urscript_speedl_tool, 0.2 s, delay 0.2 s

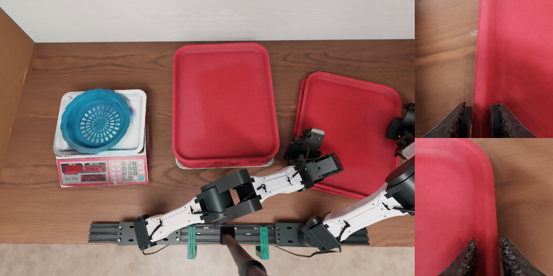R 657 868 343, 32 63 71, 95 -17 -27, 16. L 297 864 278, 13 53 84, 96 15 -25, 14. Camera 916, -2 95 31, 100 2 0

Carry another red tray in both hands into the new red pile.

speedl(in_tool([0.000, 0.000, 0.000, -0.01, 0.01, 0.00]), a=5) # right
rq_move(255) # right
speedl(in_tool([0.004, 0.000, -0.002, 0.01, -0.01, 0.01]), a=5) # left
rq_move(255) # left
